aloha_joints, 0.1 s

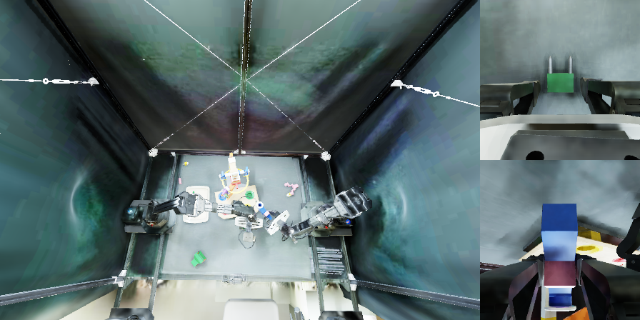R joints 26 -6 55 -66 47 -56, 12 -154 78, 50 50 -71, -69 72 2, 26. L joints -1 43 -22 -16 70 97, -58 -55 11, -26 2 -97, 6 100 0, 45. Camera -218 19 1240, 44 -2 -90, 1 -100 2
[-0.013, 0.746, -0.375, -0.281, 1.224, 1.692, 0.73, 0.448, -0.111, 0.956, -1.152, 0.812, -0.986, 0.41]

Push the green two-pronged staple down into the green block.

[-0.013, 0.746, -0.375, -0.281, 1.224, 1.692, 0.67, 0.448, -0.111, 0.956, -1.151, 0.812, -0.986, 0.00]
